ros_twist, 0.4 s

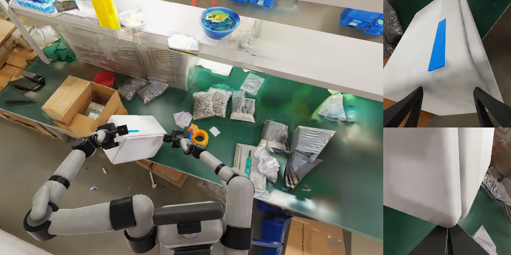R 557 101 100, 59 71 -38, 76 -33 56, 0. L 448 320 313, 43 -26 -86, -90 -19 -39, 63. Camera -118 -14 1281, 52 -2 -86, -8 -100 -2

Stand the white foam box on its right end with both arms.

right_twist: {linear: {x: 0.007, y: -0.004, z: -0.090}, angular: {x: 0.21, y: 0.27, z: -0.08}}
right_gripper: {position: 0.000}
left_twist: {linear: {x: 0.060, y: -0.069, z: 0.008}, angular: {x: 0.00, y: 0.16, z: -0.14}}
left_gripper: {position: 0.063}
